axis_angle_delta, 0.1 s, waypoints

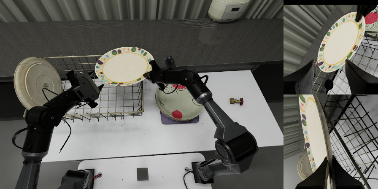R 410 -39 291, 51 65 -57, -47 -34 -81, 2. L 324 163 394, 80 -43 -43, -60 -45 -66, 54. Camera 4 5 865, 47 -3 -88, -6 -100 0

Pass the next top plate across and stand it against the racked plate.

right position: -0.5 1.6 3.6; rotation: 0.70 -0.62 0.36 5.5; gripper: 0.0
left position: 1.0 -0.1 0.0; rotation: 0.60 -0.78 0.20 5.5; gripper: 5.4
